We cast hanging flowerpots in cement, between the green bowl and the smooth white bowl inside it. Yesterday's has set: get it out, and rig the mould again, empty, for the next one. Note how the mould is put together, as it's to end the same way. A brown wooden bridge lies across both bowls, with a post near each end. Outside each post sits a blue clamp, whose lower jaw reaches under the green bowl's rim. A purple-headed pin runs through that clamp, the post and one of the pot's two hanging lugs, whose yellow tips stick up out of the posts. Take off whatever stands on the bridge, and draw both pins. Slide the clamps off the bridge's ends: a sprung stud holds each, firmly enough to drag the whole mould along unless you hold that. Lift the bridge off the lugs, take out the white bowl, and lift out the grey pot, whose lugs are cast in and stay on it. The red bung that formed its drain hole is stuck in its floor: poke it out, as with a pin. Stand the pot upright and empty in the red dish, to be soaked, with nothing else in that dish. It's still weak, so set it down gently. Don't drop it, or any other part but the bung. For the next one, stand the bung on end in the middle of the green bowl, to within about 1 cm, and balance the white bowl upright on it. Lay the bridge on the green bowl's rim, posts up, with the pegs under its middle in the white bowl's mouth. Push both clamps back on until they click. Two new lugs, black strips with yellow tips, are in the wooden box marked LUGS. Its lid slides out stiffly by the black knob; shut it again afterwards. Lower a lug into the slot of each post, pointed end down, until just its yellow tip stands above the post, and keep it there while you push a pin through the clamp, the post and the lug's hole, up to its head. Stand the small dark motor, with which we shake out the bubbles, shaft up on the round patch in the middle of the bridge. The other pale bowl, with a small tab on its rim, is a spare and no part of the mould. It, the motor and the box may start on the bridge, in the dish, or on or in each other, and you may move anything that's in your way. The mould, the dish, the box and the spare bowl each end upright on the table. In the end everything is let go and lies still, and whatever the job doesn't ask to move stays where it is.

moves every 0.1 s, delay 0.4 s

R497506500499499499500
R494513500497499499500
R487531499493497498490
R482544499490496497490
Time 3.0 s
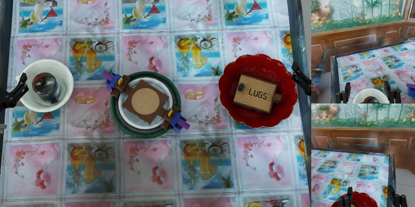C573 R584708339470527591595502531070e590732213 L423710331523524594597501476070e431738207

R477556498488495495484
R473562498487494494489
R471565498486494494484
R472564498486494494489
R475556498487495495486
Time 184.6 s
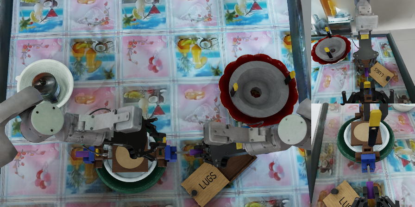C573 R527750297428570498498501600013e629668253 L506724296586550501501500400013e389673248

hold
hold
hold
hold
hold
L500503501500500499490
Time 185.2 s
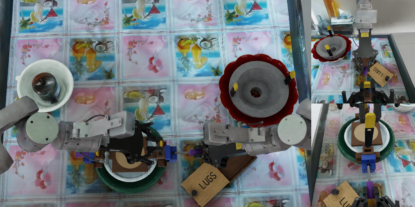C573 R526750297428570498498501600013e629668253 L505725295587548503503499400013e387674245

L499507502499500497490
L499511501
L499512500
R497500500500500498490 L501511500
R495500501 L500511500
R492499500 L500512500
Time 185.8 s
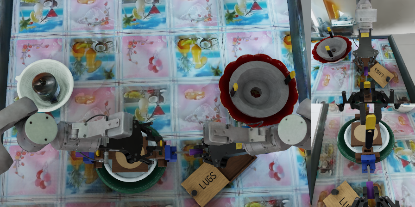C573 R526749297428570498498501600013e629668253 L505727295589546503503499400013e387675245

R492500500501500499490 L500512500
R493500500 L501513500
R494500499 L501514500
R497501500 L500515500
R498501500 L500514500
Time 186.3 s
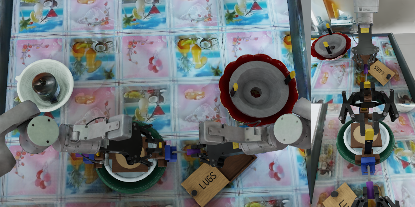C573 R525749297429571498498500600013e628668255 L505732295589546502503499400013e388676246

L500514500
L501514500
L500514499
L500514499
L500511500
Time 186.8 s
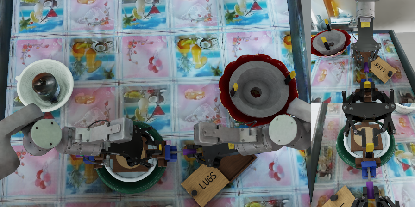C573 R523749297430571499498500600013e627668256 L505738295589546502503499400013e389678247

L500509500
L500505500
L500503500
L501502500
L501502500
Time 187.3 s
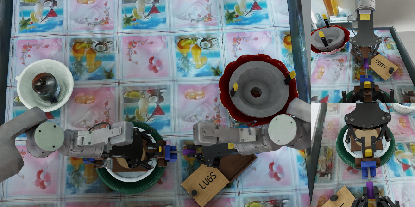C573 R523749297430571499498500600013e627668256 L505743295589546502503499400013e390680248

hold
hold
hold
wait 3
L500501500
hold
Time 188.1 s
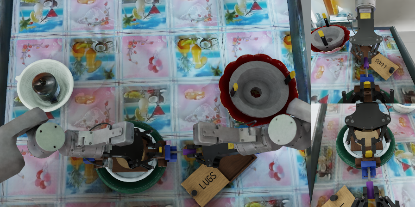C573 R523749297430571499498500600013e627668256 L505744295589546502503499400013e390680249

R495500500
R491500500
R487500499
R485499499
R485499499
R486500498
R492500498
R497500499
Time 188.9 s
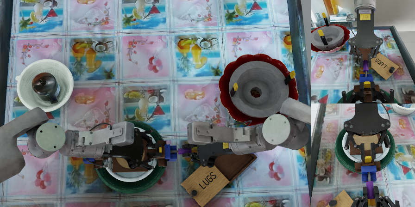C573 R518749297430571499498500600013e626669259 L505744296588547502503499400013e390680249

hold
hold
hold
hold
R500500499499500500515 L500500500500500500514
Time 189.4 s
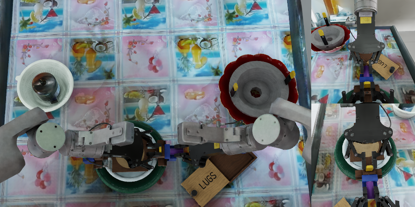C573 R515749297430571499498500600013e624669261 L505744296588547502503499400013e390680249

R500500499499500500515 L500500500500500500511
R500500499500500500513 L500500500500500500509
hold
hold
hold
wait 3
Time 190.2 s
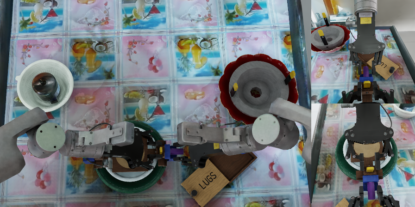C573 R515749297430571498498500600027e624669261 L505744295589546502503499400023e390680248

R504495501 L494495500
R509491501 L489489500
R517488502501503500500 L487483500
R523489503501505499500 L489481498
R533499504500513499500 L505482485
R540508505500521498500 L521485474501499502500
R552516502498527497500 L531493464500496506507
R558518501498530498500 L534499462500493509506
R561519501498532498500 L532519462499489514506
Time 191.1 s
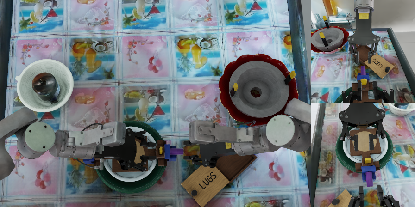C573 R524745298430572505507499600027e629667251 L502738292588547503504499400023e388678245

R560519500497531498500 L528539466497485520500
R550516500497526498500 L522544469495486519500
R541514500498521499500 L519540475495489516500
R525509499499514500505 L514528483496493511500
R516507498498508499505 L510516491498496506500e523526510
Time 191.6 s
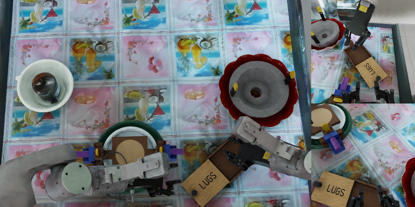C573 R549753301443575535552499585027e637665231 L515742280576563517522500402030e391680249

R506502499499503500500 L504507498499497503500e510515502
R502501499 L502503498
hold
L500501502
L500501502
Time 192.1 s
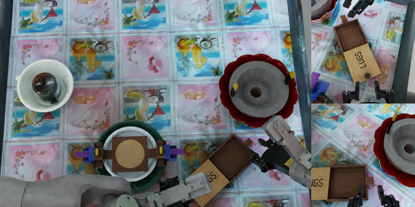C573 R564758302456577547573500568031e638664222 L521757271557579523538500407031e406694263

L499500502
L499500502
L499500502
L499501502
L499501502
L499500502
L499500502
L499501502
R497506505 L503507504
R493513509 L508513507
R489517510 L512519507
R488518509 L513521506
R491513507 L509516504
R494509504 L506510503
